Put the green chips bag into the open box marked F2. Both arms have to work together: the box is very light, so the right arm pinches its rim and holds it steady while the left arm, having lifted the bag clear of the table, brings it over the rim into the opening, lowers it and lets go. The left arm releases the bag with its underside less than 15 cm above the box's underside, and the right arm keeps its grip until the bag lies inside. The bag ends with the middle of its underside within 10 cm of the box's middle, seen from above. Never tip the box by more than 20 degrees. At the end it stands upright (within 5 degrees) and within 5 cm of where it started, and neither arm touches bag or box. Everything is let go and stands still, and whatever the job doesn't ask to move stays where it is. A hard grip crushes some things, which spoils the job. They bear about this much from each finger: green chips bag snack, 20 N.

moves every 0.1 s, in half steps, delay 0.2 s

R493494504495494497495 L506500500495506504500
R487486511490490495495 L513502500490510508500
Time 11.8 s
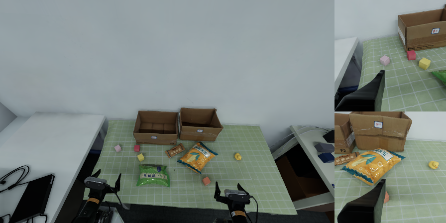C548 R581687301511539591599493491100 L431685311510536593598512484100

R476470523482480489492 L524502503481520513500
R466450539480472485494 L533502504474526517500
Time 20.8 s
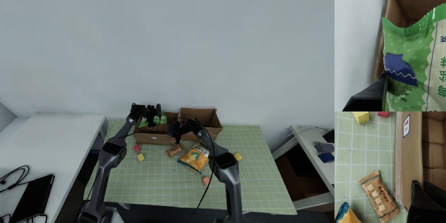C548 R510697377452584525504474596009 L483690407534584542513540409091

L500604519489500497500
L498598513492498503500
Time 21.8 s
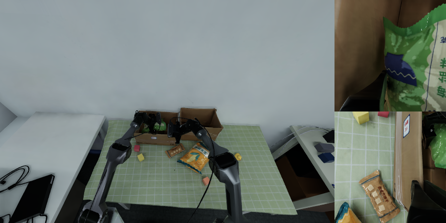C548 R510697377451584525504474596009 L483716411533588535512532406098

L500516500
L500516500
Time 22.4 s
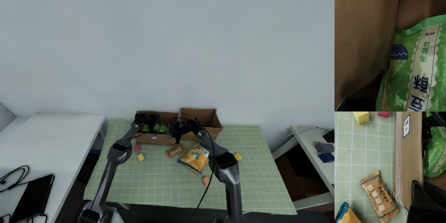C548 R510697377451584525504474596009 L483718411532588534511532406099

hold
hold
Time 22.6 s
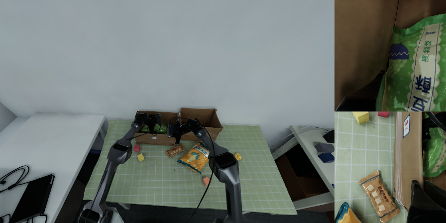C548 R510697377451584525504474596009 L483718411532588534511532406099

hold
hold
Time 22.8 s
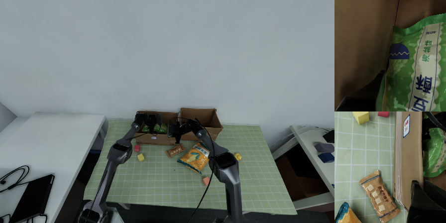C548 R510697377451584525504474596009 L483719411532588534511532406099

hold
L496482501501498496500
L494464502502498493500
L494440500503498491500
L499416498504498488500
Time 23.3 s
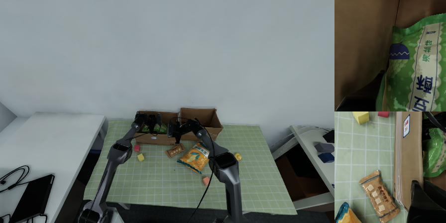C548 R510697377451584525504474596009 L483717411532588534512532406099

R500500500500500500528 L497400497507498489500
R500500500500500500528 L494398489508498491500
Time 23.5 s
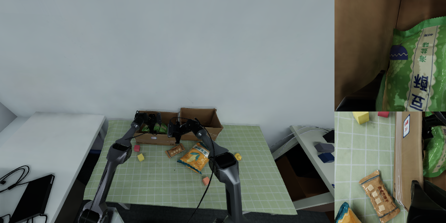C548 R510697377451584525504474596009 L483713411534587536513533407099

R499496503500500500517 L494406481505500496500
R497486505 L492412477504500501500
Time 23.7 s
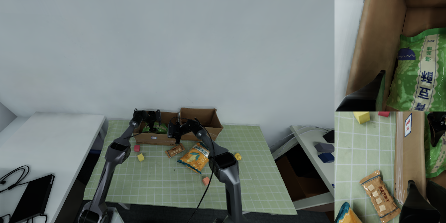C548 R510699376452585523503476597035 L483702411536585539514537408099

R502470506 L493424473505498503500
R504460505 L491434467504498507500
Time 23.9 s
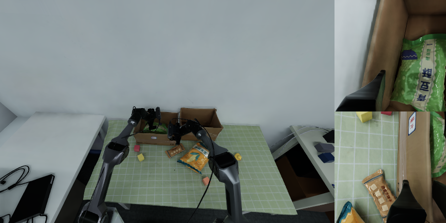C548 R510699376452585522503476597036 L483697411536584541515539409099

R509440501 L491450467503498509500
R512420498 L496458470503498509500
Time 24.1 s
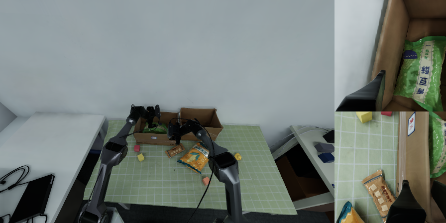C548 R510698376452585522503476597036 L482691408534584543515540410099

R516414499 L497468473503500508500
R519416500 L497476478503500508500
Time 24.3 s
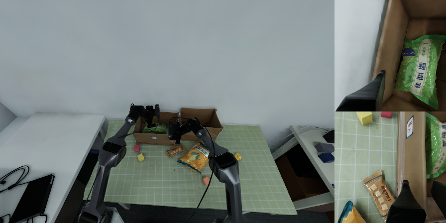C548 R510692375451585522502476597036 L481687406531584544514542410099

R518442503 L497484486
R515464506 L499490490
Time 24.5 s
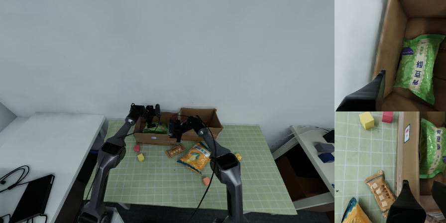C548 R511688375451585521502476597036 L481686405530585544513542410099

R510480505 L498492494
R508484506 L498492494
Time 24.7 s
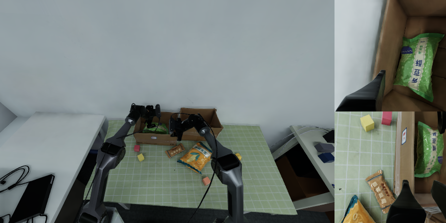C548 R511686375451585521502476597036 L481686404529585545513543410099

R508484506 L501492496
R508484506 L501492496
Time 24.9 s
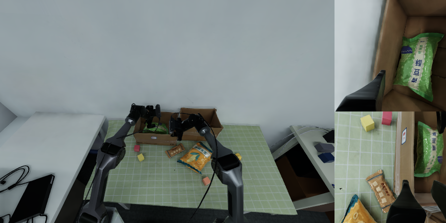C548 R511685375451585522502476597036 L481686404529585545513543410099

R508486506 L501492496
R506488504 L499496496
R501494504
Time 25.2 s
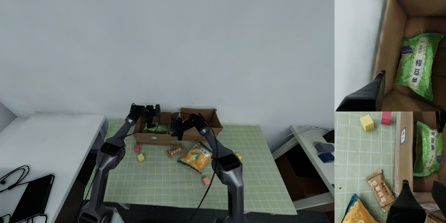C548 R512684375451584523503476597036 L481685404529585545513543411099

R501496502
hold
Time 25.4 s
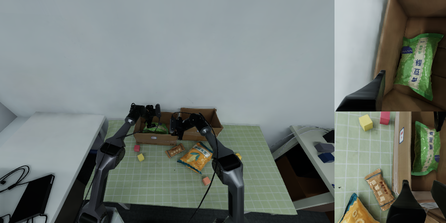C548 R512684376452584523503475597036 L481685404529585545513543411099

hold
hold
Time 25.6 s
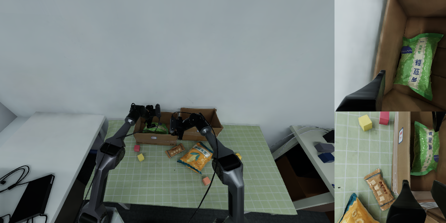C548 R512684376452584523503475597036 L481685404529585545513543411099

hold
hold
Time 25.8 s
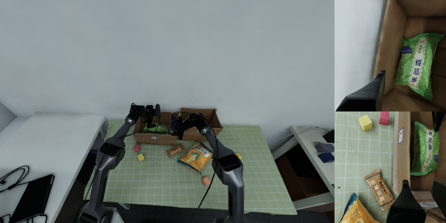C548 R512684376452584523503475597036 L481685404529585545513543411099

hold
hold
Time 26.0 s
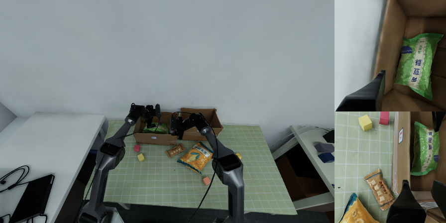C548 R512684376452584523503475597036 L481685404529585545513543411099

hold
hold
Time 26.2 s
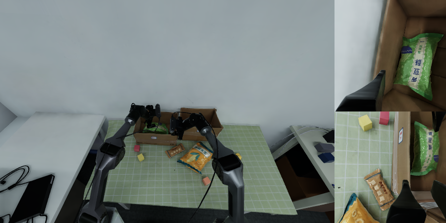C548 R512684376452584523503475597036 L481685404529585545513543411099

hold
hold
